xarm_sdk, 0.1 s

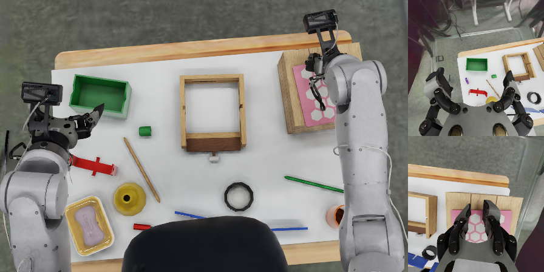R 563 -311 131, 51 6 -86, 13 -99 1, 26. L 456 244 285, 79 -13 -59, -15 -99 1, 121. Camera 186 -9 1345, 17 -1 -99, -8 -100 0
right.set_servo_cartesian([562.9, -311.4, 131.3, 179.6, -31.0, 7.8])
right.set_gripper_position(184)
left.set_servo_cartesian([456.4, 243.8, 284.8, 179.2, -53.6, -8.0])
left.set_gripper_position(850)

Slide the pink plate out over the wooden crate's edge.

right.set_servo_cartesian([553.1, -314.2, 127.4, 179.7, -30.1, 7.4])
right.set_gripper_position(186)
